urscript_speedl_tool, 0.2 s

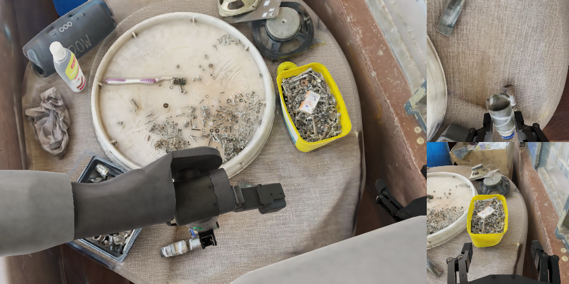R 302 693 179, -27 31 91, 96 0 29, 72. L -18 824 125, 0 100 0, 26 -1 -96, 28. Camera 915, 0 94 33, 100 0 0

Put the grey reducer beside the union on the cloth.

speedl(in_tool([0.000, 0.000, 0.000, 0.00, 0.00, 0.00]), a=5) # right
rq_move(0) # right
speedl(in_tool([0.079, 0.028, 0.049, 0.00, 0.00, 0.00]), a=5) # left
rq_move(255) # left
